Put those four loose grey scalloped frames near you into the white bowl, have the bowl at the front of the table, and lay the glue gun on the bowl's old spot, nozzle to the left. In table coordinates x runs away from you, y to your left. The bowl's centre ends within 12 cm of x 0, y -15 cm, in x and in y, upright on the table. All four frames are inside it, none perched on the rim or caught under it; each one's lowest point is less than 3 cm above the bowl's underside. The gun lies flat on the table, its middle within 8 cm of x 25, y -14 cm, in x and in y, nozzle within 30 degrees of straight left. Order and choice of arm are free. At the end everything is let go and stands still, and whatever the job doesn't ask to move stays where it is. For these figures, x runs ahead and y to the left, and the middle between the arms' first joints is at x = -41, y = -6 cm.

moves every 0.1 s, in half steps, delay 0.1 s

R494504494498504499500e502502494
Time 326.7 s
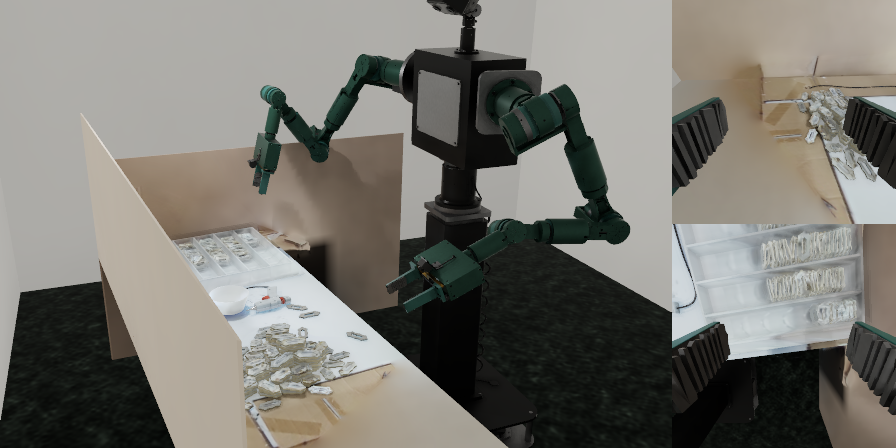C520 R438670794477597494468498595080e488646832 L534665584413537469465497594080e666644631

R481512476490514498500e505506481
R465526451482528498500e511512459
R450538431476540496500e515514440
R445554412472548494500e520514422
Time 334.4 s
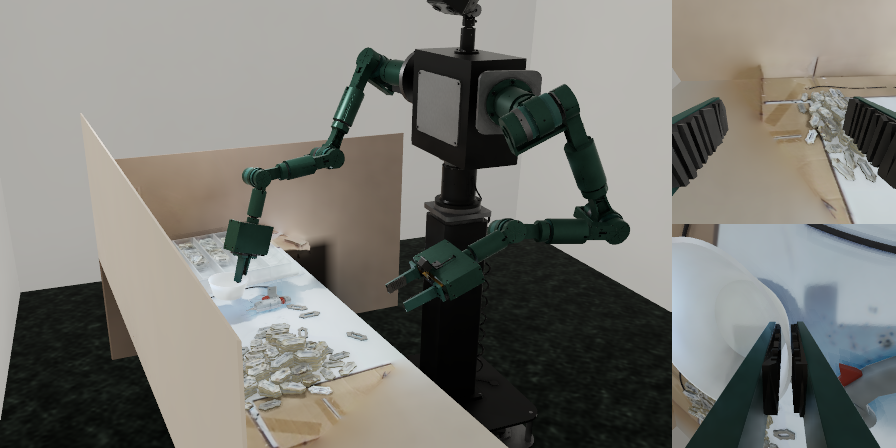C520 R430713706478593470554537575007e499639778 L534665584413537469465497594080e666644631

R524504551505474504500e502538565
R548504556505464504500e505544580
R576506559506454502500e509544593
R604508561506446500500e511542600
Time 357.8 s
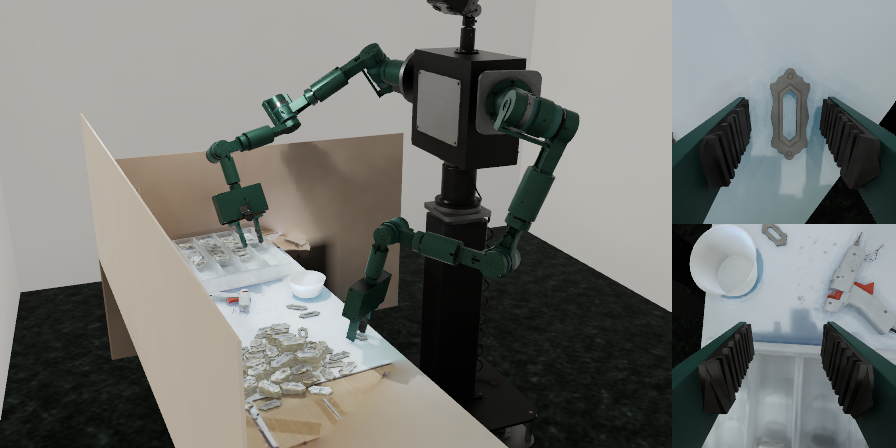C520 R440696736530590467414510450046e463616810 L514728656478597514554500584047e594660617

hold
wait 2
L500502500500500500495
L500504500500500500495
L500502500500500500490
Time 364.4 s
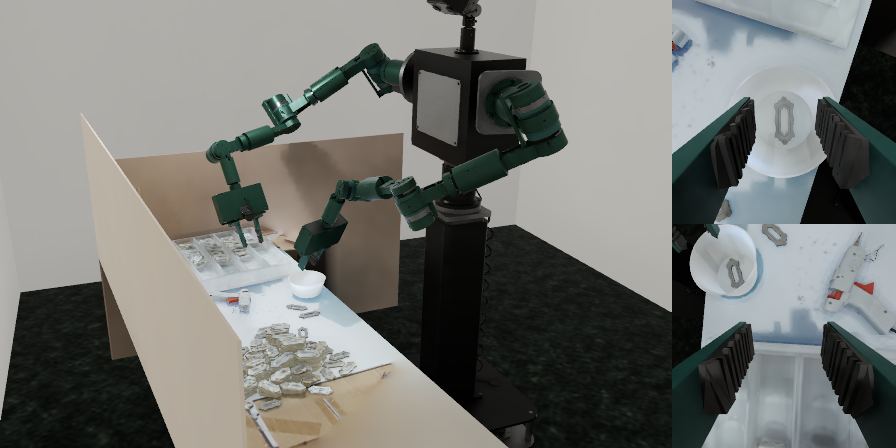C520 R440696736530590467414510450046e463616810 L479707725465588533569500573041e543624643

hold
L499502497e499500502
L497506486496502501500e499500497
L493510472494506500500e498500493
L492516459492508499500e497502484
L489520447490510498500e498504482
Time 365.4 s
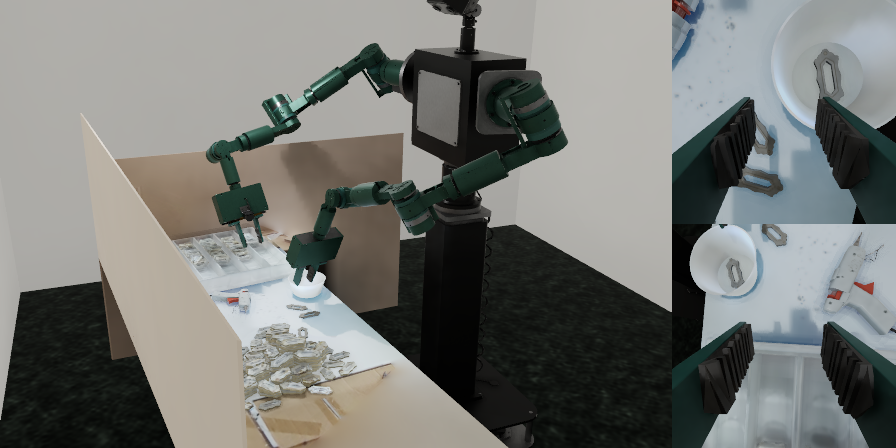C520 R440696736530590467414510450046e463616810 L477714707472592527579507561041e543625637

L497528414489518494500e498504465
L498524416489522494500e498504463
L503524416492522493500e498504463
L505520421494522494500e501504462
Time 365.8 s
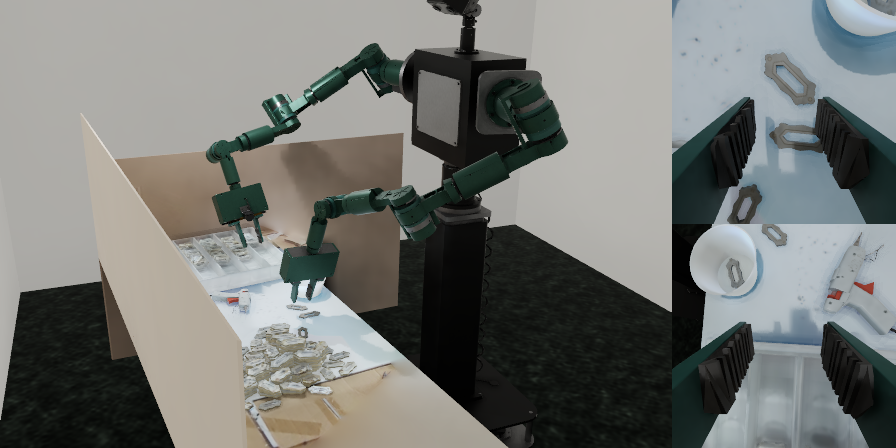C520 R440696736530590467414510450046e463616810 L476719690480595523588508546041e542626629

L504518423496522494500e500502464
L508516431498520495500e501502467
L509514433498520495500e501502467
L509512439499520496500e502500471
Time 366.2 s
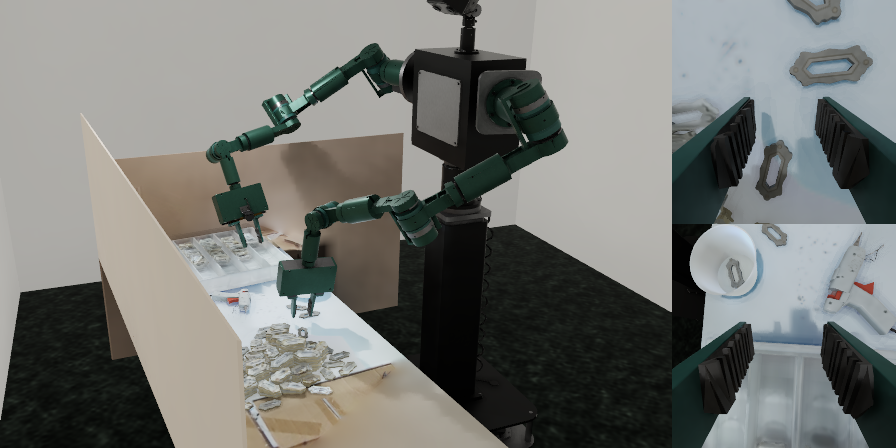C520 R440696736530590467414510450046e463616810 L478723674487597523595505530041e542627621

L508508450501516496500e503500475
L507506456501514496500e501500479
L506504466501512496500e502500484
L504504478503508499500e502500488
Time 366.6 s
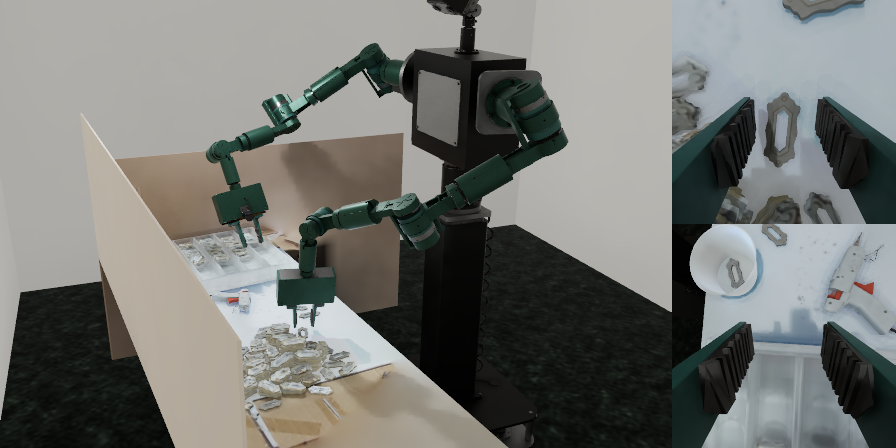C520 R440696736530590467414510450046e463616810 L479725664493597524598503518041e543627616

L502502488e502502490
L500500494e502500494
L501500498
hold
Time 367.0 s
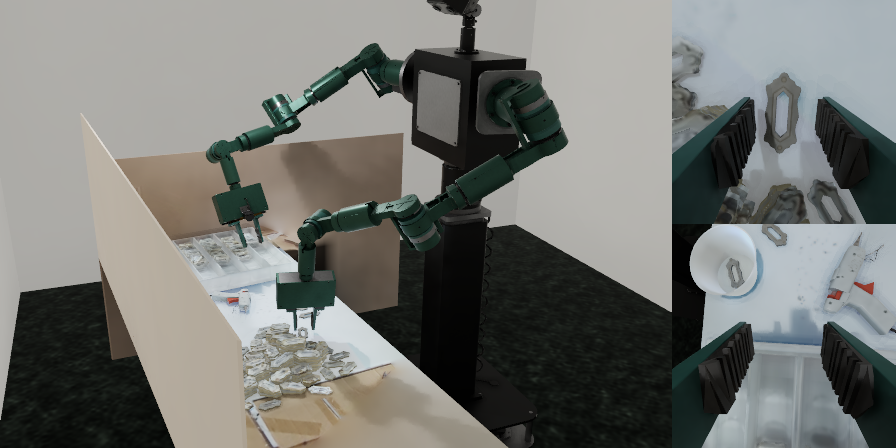C520 R440696736530590467414510450046e463616810 L480725661494597525599502515041e543627615

hold
hold
L500506500502502501506
L500510500504502499506
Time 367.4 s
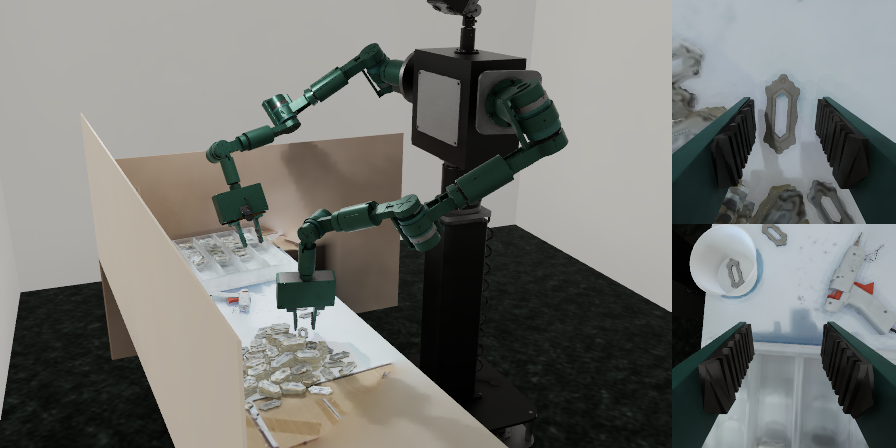C520 R440696736530590467414510450046e463616810 L480725661494597525599502515042e543627615

L500510500506502500500
L499510502506502502500
L500510500506502500500
L500510500
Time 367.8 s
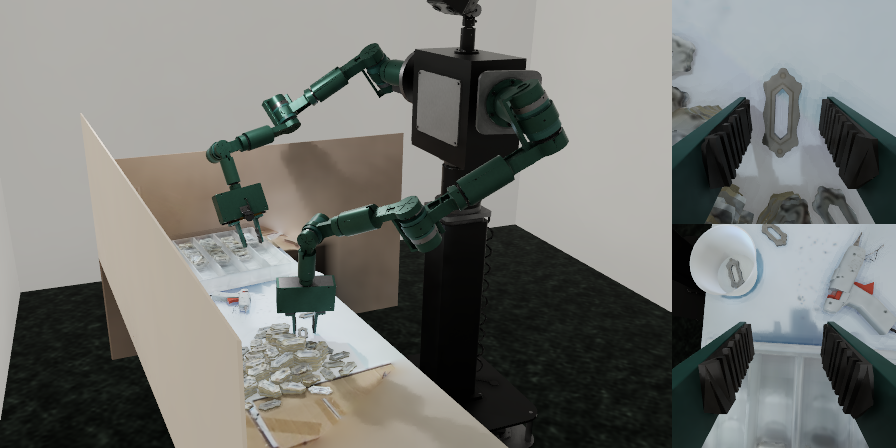C520 R440696736530590467414510450046e463616810 L480727660494596529599502513046e544628615

L499504502
hold
hold
hold
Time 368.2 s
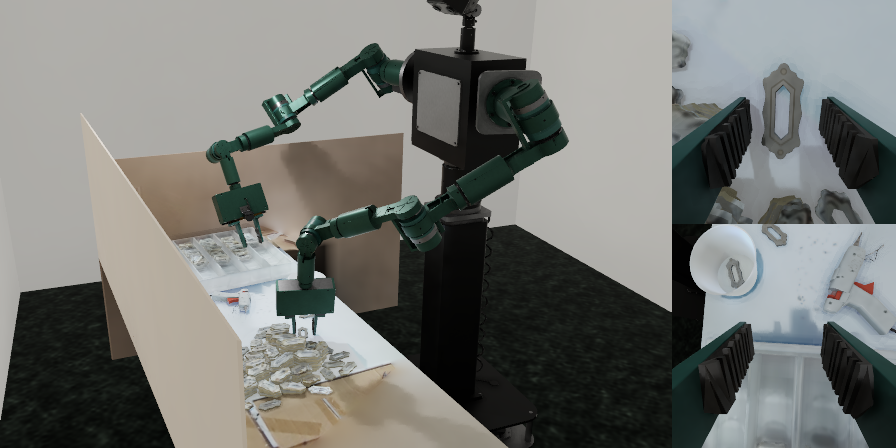C520 R440696736530590467414510450046e463616810 L480728660495595530599501513046e544628616

L500500500502502501495
L500500500502502501495
L500500500500500500490
L500500500500500500490
L500500500500500500490
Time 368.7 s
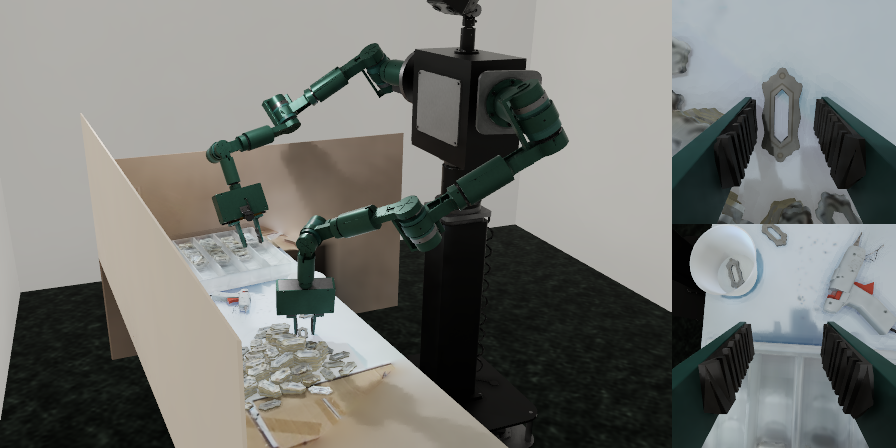C520 R440696736530590467414510450046e463616810 L480728660495595531599502512037e544628616

L500500500500500500490
L500502500500500500490
L500500500500500500490
L500500500500500500490
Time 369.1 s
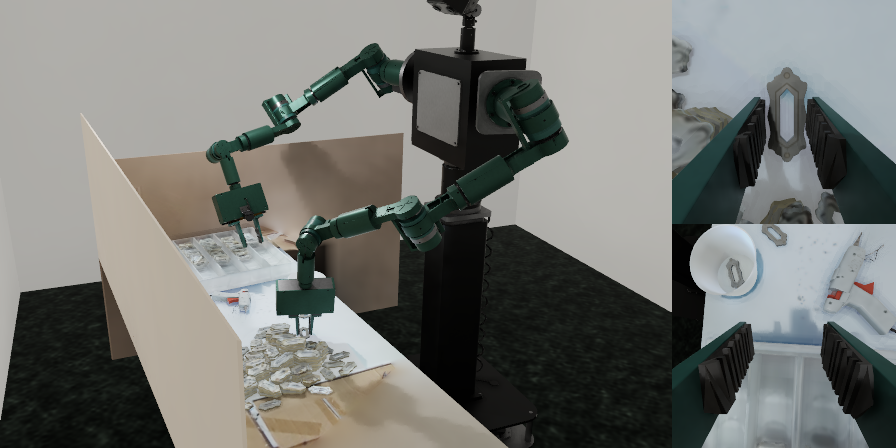C520 R440696736530590467414510450046e463616810 L480728660495595531599501513027e544628616

L500500500500500500495
L499500502500500500495
L500482500500500500495
L500464500500500500505
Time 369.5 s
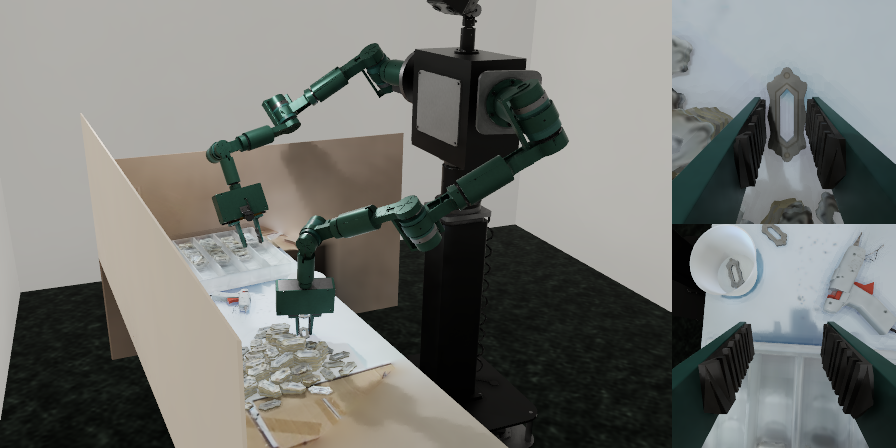C520 R440696736530590467414510450046e463616810 L480727661495595531599501513027e544628616

L499478496
L498494495
hold
hold
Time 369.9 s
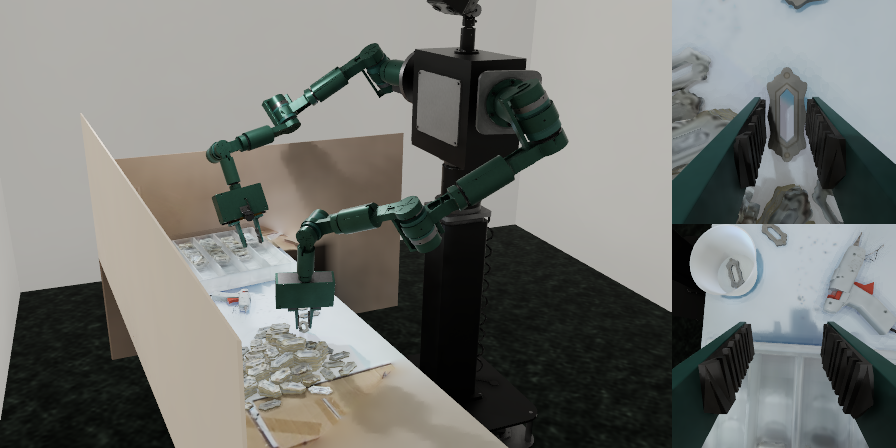C520 R440696736530590467414510450046e463616810 L479724661494595531599502512027e543627612

hold
Le501500498
L499500504498498499500e500500500
L497500508497494501500e501500504
L497500514497490501500e500502506
L496502516496488501500e497500514
L494500521496488501500e495498519
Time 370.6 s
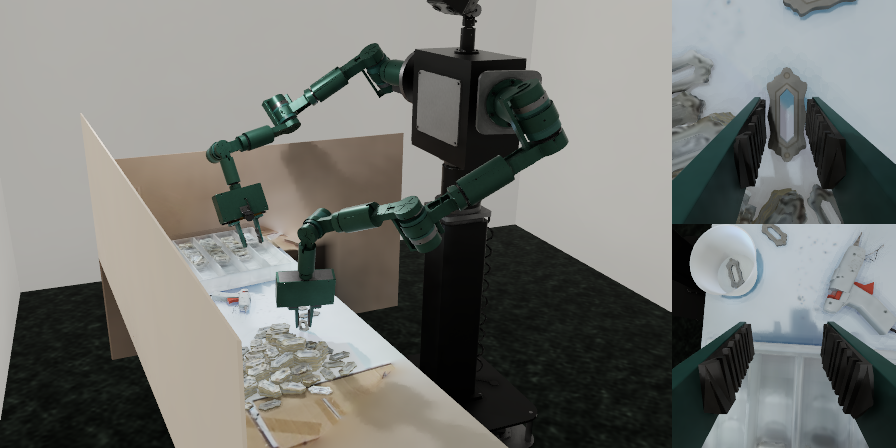C520 R440696736530590467414510450046e463616810 L479724662493595529598502518027e543627613

L492498527496486501500e496498522
L490498533495482502500e496498524
L491496537496482505500e496498522
L491494537497482503500e496498522
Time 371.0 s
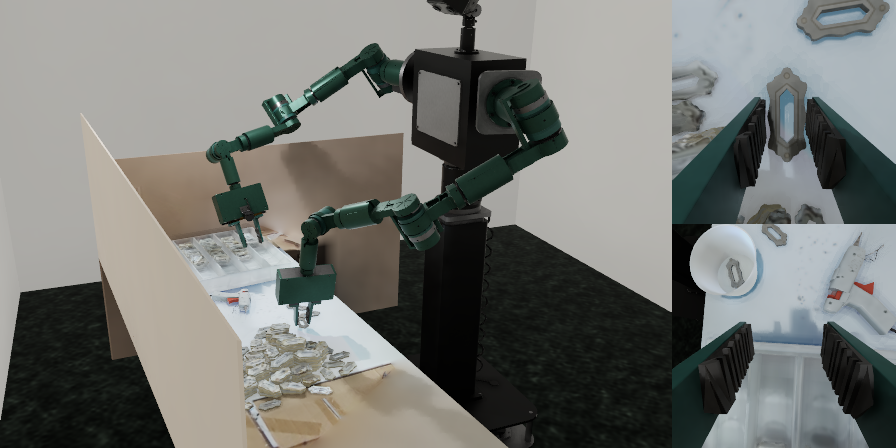C520 R440696736530590467414510450046e463616810 L478724668488596524595504531027e543627617

L491492542497480503500e496496528
L491490550498478506500e496498528
L491490554499478508500e499498527
L490488556501478509500e499498527
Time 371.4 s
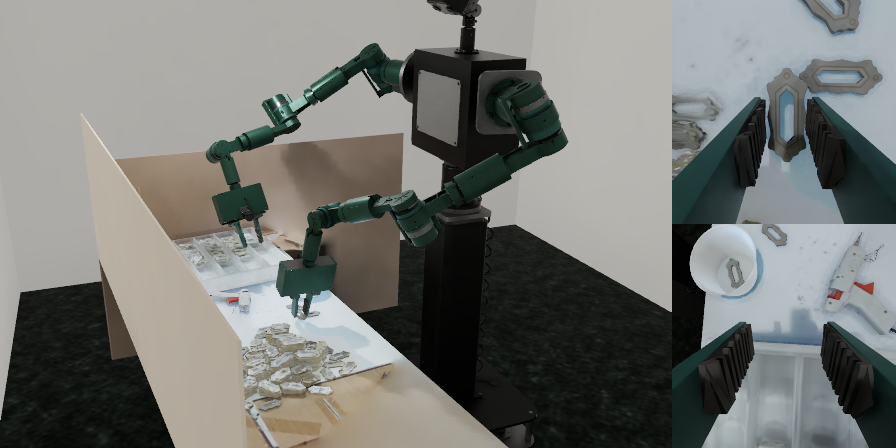C520 R440696736530590467414510450046e463616810 L476722677481596520588508546027e542626623

L493484559504478508500e499496527
L495484562505478508500e499496527
L497482563507480509500e501496528
L500482566509482510500e501496528
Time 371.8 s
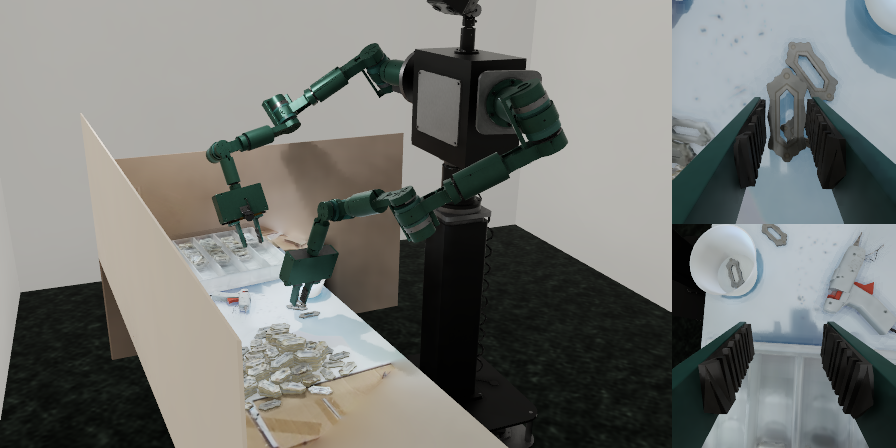C520 R440696736530590467414510450046e463616810 L474719690472594518578511562027e542625629

L500482564510482508500e501496528
L503480567510482508500e502494530
L506480566512484507500e501494528
L509480563512486507500e501496526
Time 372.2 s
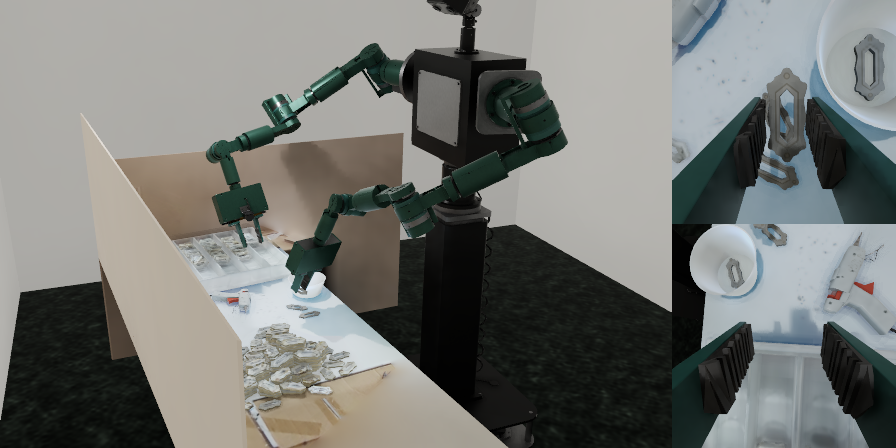C520 R440696736530590467414510450046e463616810 L475715704464591521567510573027e542625635

L511482559511486504500e502496524
L511482557511488504500e502496524
L512484549511490504500e502496518
L512486545509492503500e503498516
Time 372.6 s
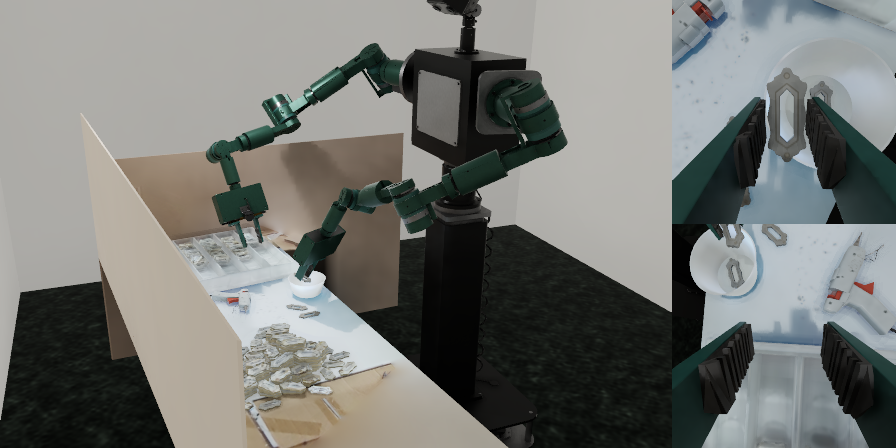C520 R440696736530590467414510450046e463616810 L477711716458587525559505581027e542624640

L510488538509492503500e501498515
L510490531508494501500e500498511
L507494522e501498509
L504496512502498501500e501498504
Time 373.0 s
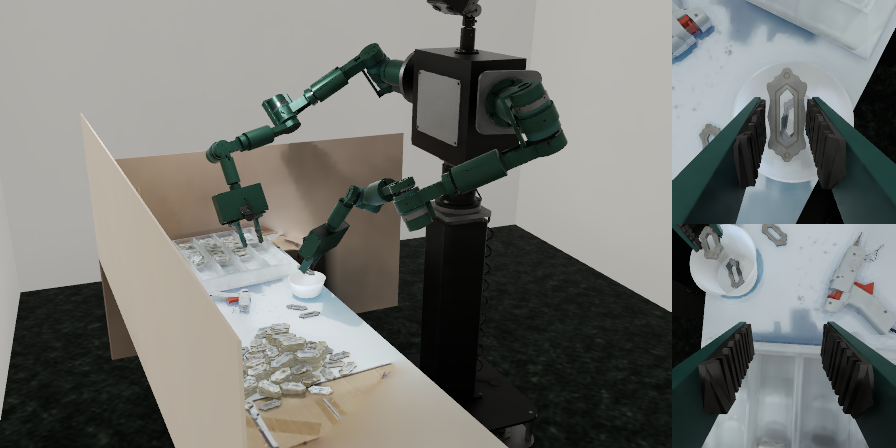C520 R440696736530590467414510450046e463616810 L479709723456585528555501584027e543623642

L502498505e501500498
hold
hold
hold
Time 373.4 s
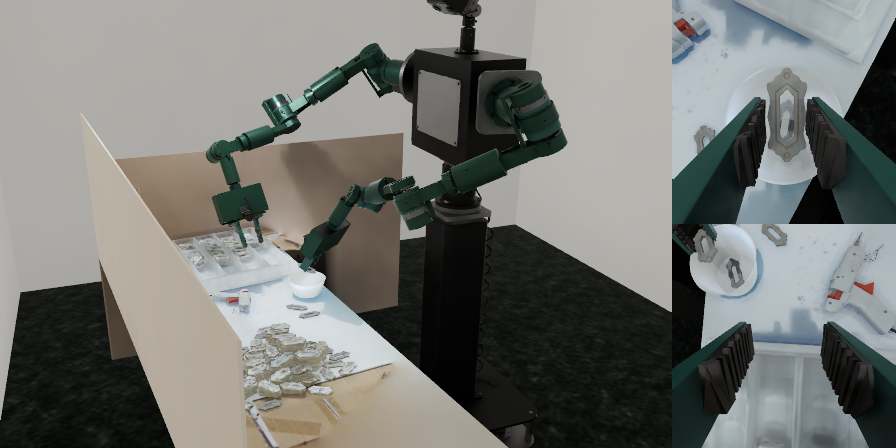C520 R440696736530590467414510450046e463616810 L479708725455585528554500584027e543623644

hold
L499510502e505506504
L497532503e519518518
L497556503e535530534
L501568503e546534544
L504558499e543530539
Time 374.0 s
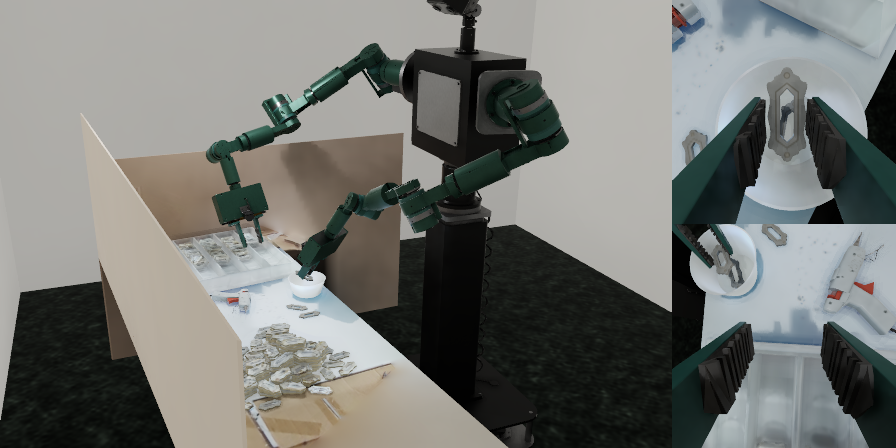C520 R440696736530590467414510450046e463616810 L477716724454584528554501584027e547627648

L506538500e531520526
L504516501e510508508
L502504501
hold
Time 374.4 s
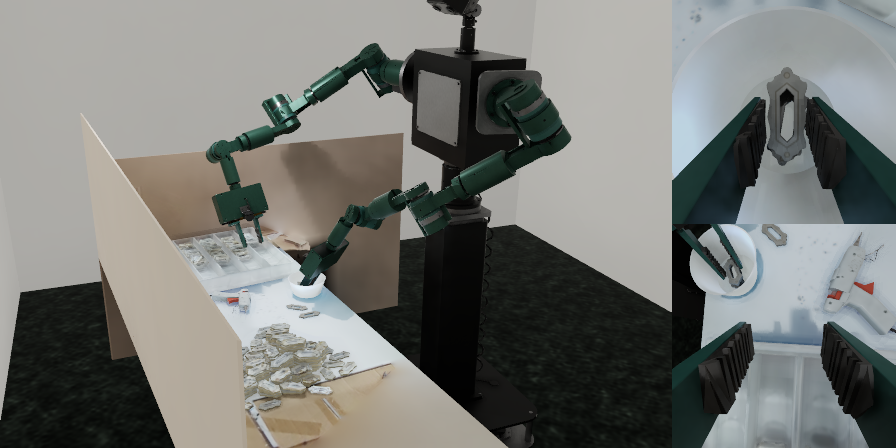C520 R440696736530590467414510450046e463616810 L478724724455585528554500584027e553630654

hold
hold
hold
L500500500500500500514
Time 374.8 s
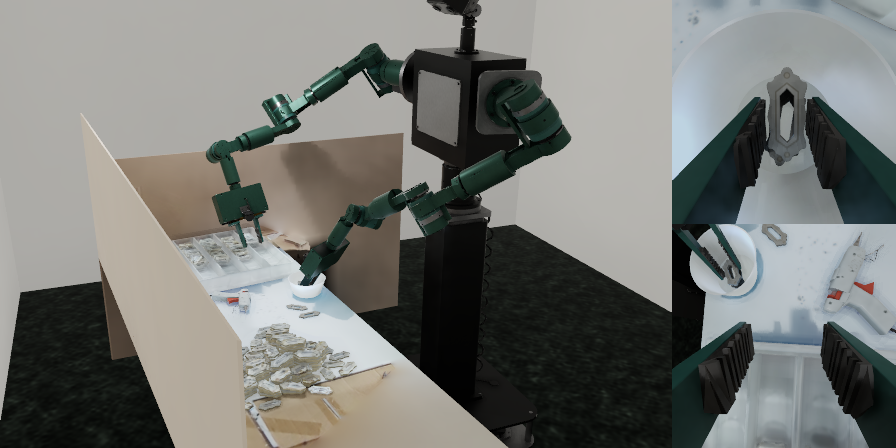C520 R440696736530590467414510450046e463616810 L479723725455585529554500584027e553630653

L500500500502500501514
L500500500502500501507
hold
hold
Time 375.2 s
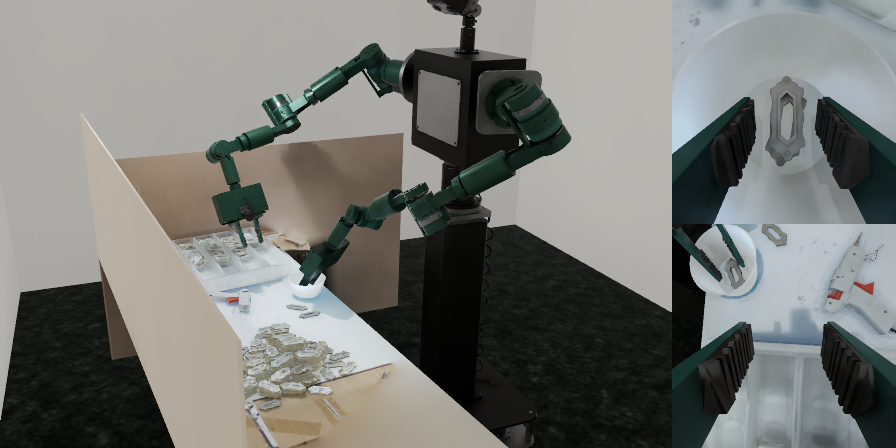C520 R440696736530590467414510450046e463616810 L479723725455584529554500584041e552630652

hold
L500472500
L500446500
L497436501
L495438496
L497464497
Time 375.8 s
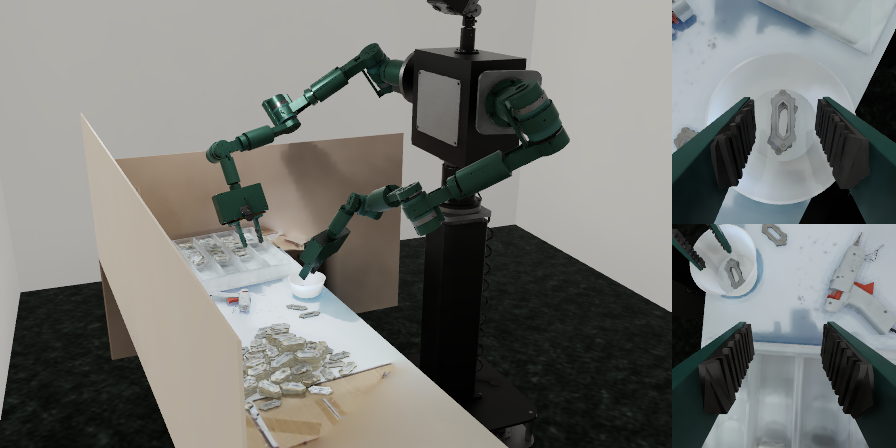C520 R440696736530590467414510450046e463616810 L479713725455584529555500584041e547628646

L497490497
hold
hold
hold
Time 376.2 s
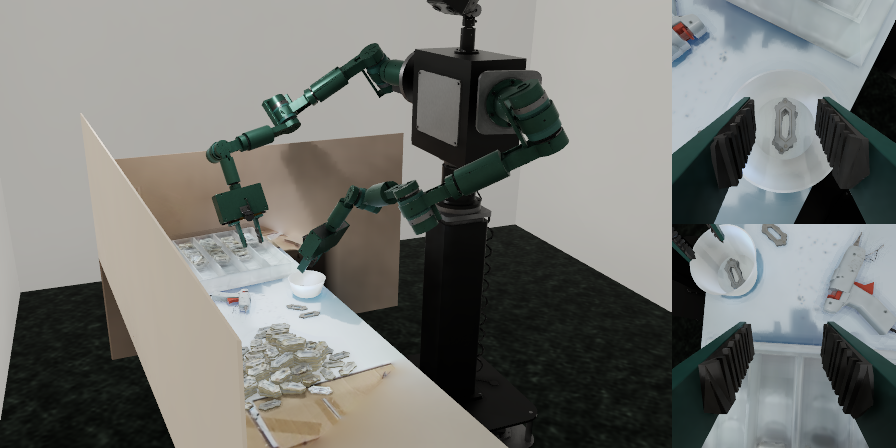C520 R440696736530590467414510450046e463616810 L478709725455584530555500584041e545627643

L492506469499490497500e500504487
L472518396498464495500e502516454
L459524343498448495500e504526429
L467518363497458497500e505522438
L488508440498482499500e503508475
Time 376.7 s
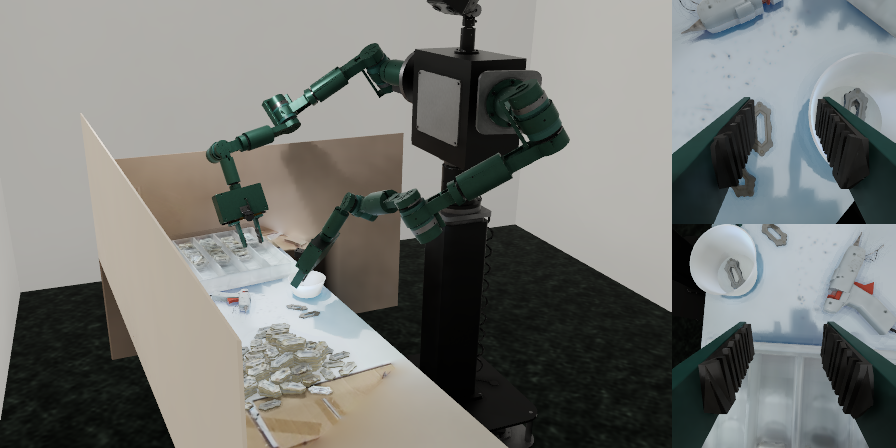C520 R440696736530590467414510450046e463616810 L472713702451586515530500595041e546630635

L500502489
L501498503
L500500500
hold
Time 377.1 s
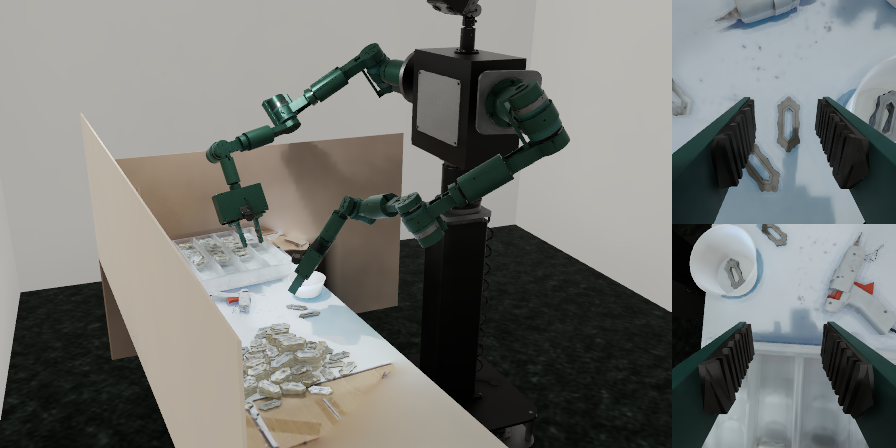C520 R440696736530590467414510450046e463616810 L471713698451586513526500597041e546631632

hold
L496516505500500500506
L494536506500500500506
L495540507
L496532505
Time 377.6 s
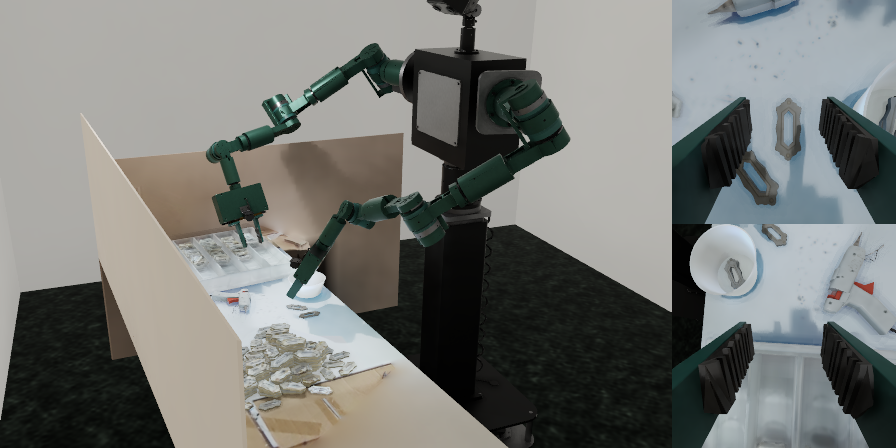C520 R440696736530590467414510450046e463616810 L470718698451586513525500597046e547631635

L497524503
L499514504
L499512502
L499512502
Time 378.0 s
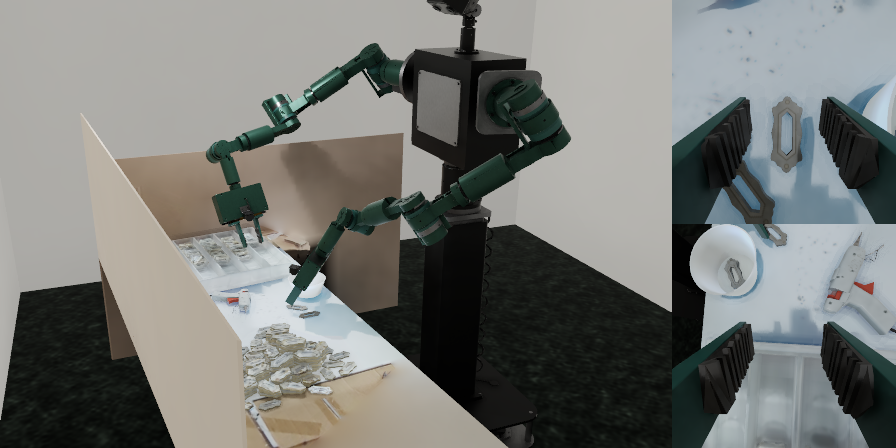C520 R440696736530590467414510450046e463616810 L469722699451586513525500597046e549632639

L499512502e497494509
L499512502e497492509
L497510501
L497510501
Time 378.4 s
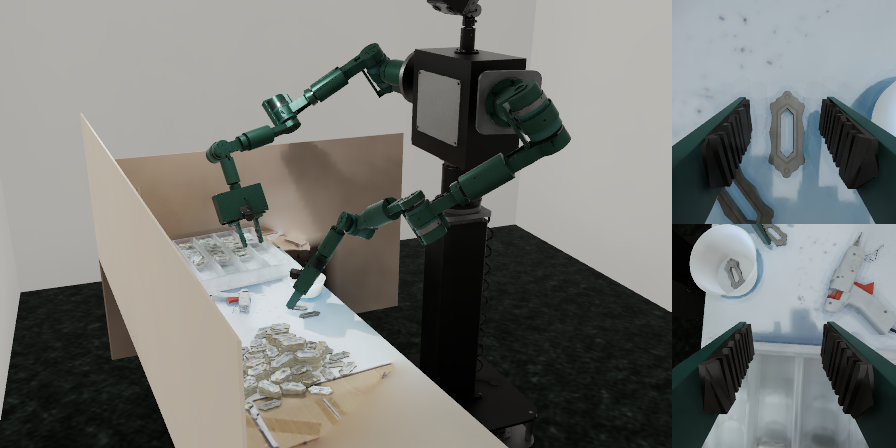C520 R440696736530590467414510450046e463616810 L469725699451586513526500597046e549632641

L499510502
L500508500
hold
hold
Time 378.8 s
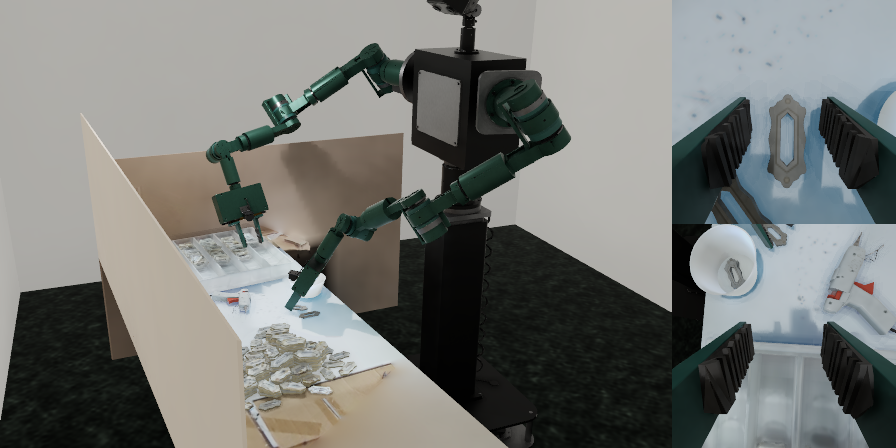C520 R440696736530590467414510450046e463616810 L469727699451586513525500597046e550632643

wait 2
L499500502500500500495
L500500500500500500495
L500498500500500500490
L500500500500500500490
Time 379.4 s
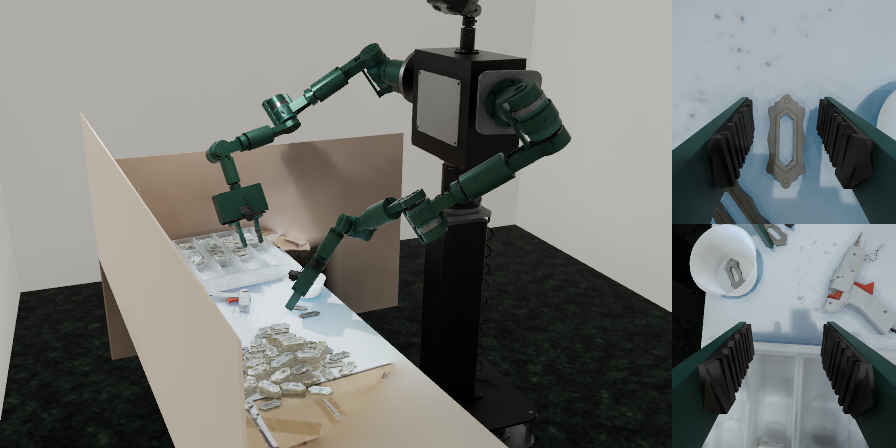C520 R440696736530590467414510450046e463616810 L469727699451586513526500597041e550632644

L500500500500500500490
L500500500500500500490
L500500500500500500490
L500500500500500500490
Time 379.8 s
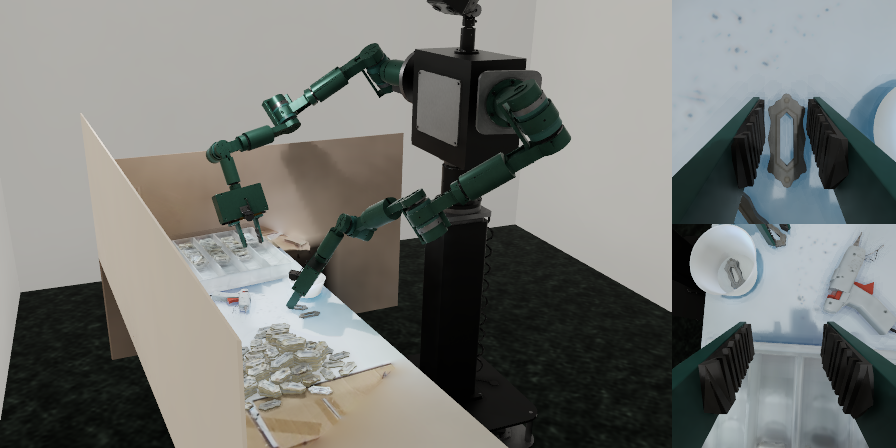C520 R440696736530590467414510450046e463616810 L469727700451586513526500597028e550632644

L500500500500500500490
L500500500500500500495
L500500500500500500495
L500452500500500500495
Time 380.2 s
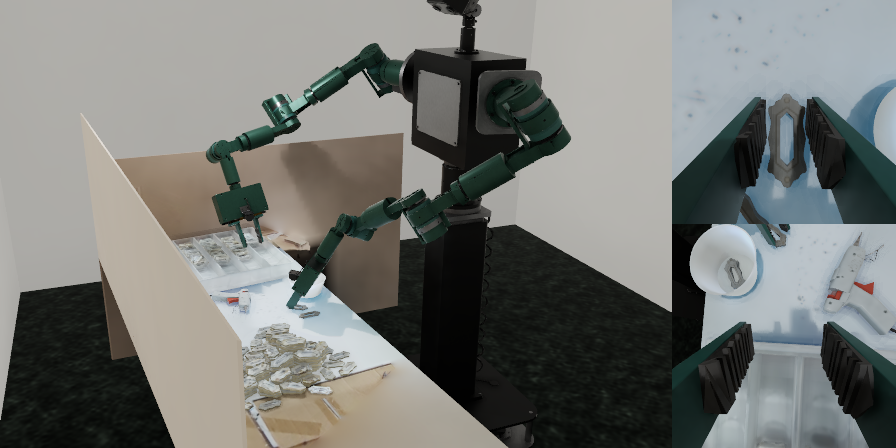C520 R440696736530590467414510450046e463616810 L469727700451586513526500597027e549632643

L500404500500500500505
L489432494
L494486494
hold
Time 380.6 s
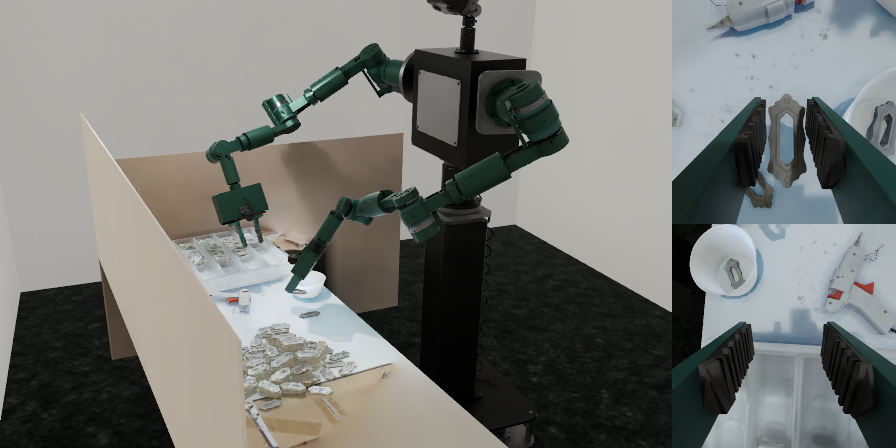C520 R440696736530590467414510450046e463616810 L469714700450586513526500597027e545628635

hold
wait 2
L502496513504500501500e501498504
L508484550511496504500e502496518
L514472590518494509500e502494535
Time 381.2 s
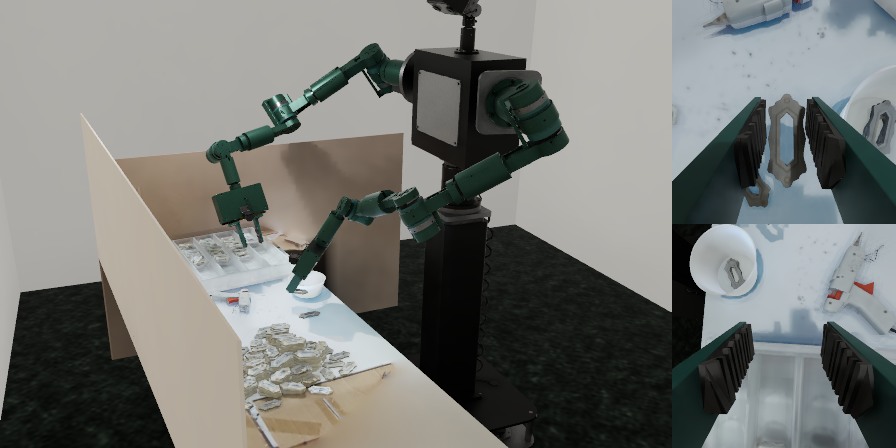C520 R440696736530590467414510450046e463616810 L469714702450585514525498597027e545628636

L522468610522494510500e506492543
L527470603523496508500e505494540
L522478569515498505500e504496525
L509490529e502498511
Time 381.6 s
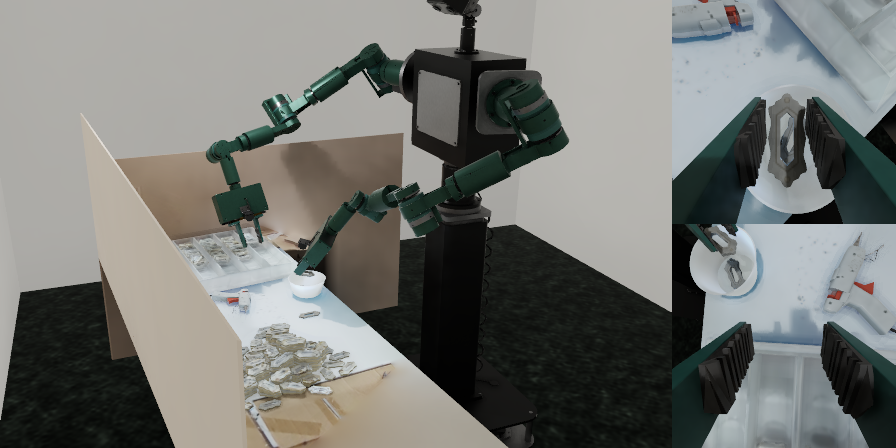C520 R440696736530590467414510450046e463616810 L474708722445579525521484596027e546627643

L502498505
hold
hold
hold
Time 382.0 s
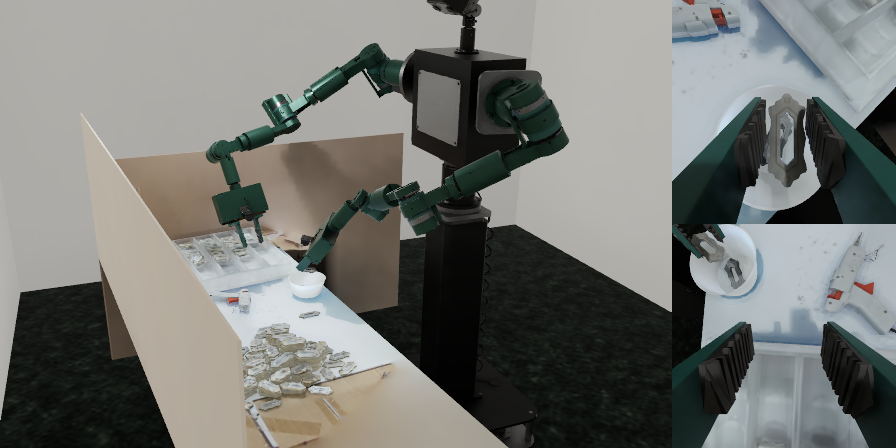C520 R440696736530590467414510450046e463616810 L475708725444579526521483596027e546627645

hold
L497508501e504502506
L496530501e517514519
L497550501e532524529
L504560501e540530536
L507552498e540526531
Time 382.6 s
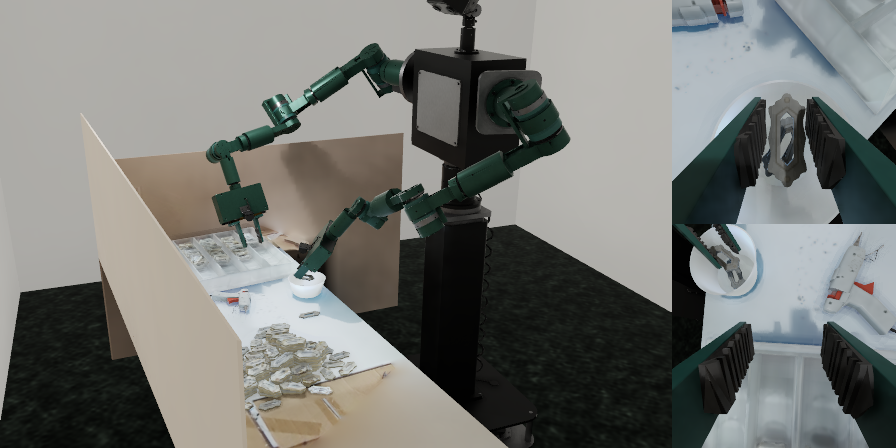C520 R440696736530590467414510450046e463616810 L473715723443578526520483596027e550630648

L507536498e528516523
L503514499e509506510
hold
hold
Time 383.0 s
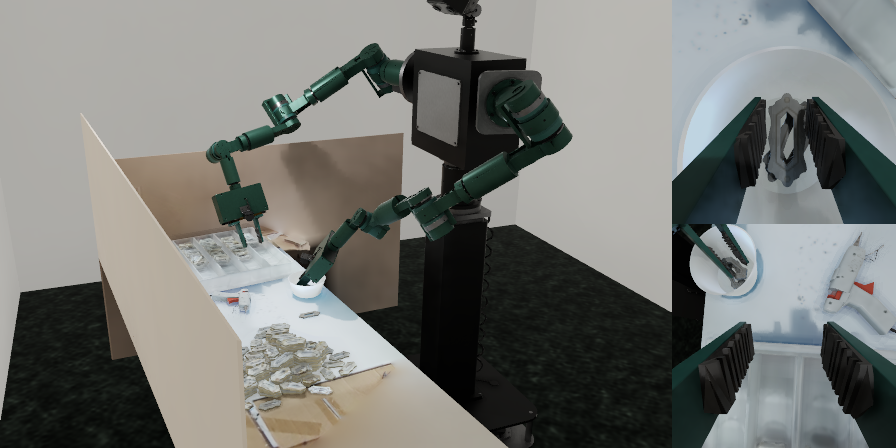C520 R440696736530590467414510450046e463616810 L475721723444579526520483596027e555634652

hold
hold
L500500500500500500514
L500500500500500500514
L500500500500500500508
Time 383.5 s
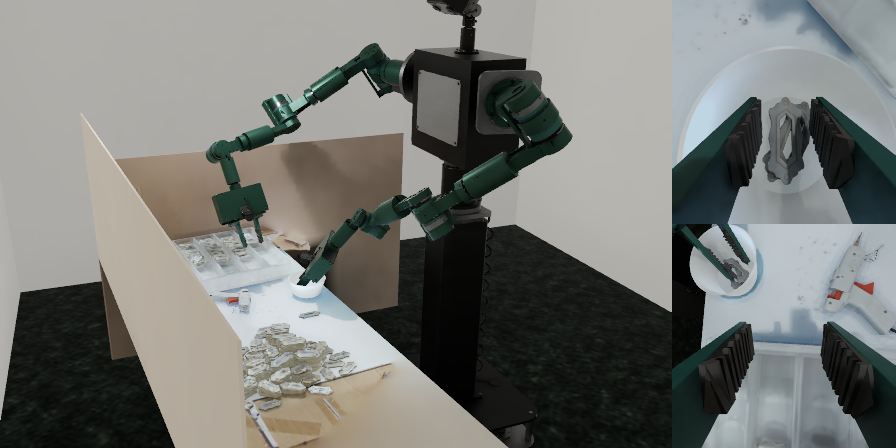C520 R440696736530590467414510450046e463616810 L475721723444579526520483596036e555633651

hold
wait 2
L500464500
L500428500
L494418494
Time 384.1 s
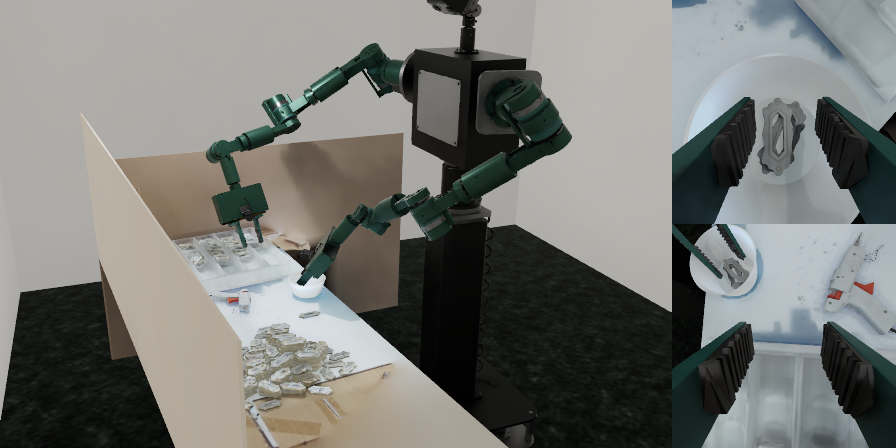C520 R440696736530590467414510450046e463616810 L476716725444579527522483596040e553632649

L497416497
L496452499
L497486497e488488493
Le492492497
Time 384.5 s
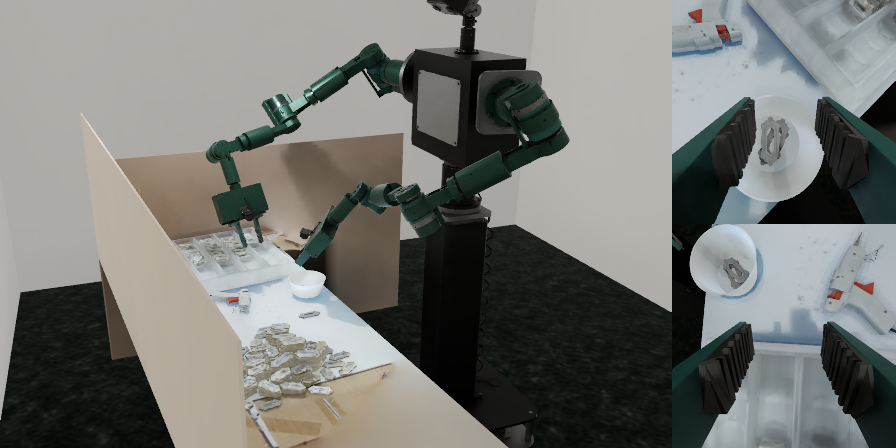C520 R440696736530590467414510450046e463616810 L475703725444578527521483596040e546628642

hold
hold
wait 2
L497512478498490493500e499500502
L496542418492466480500e503502503
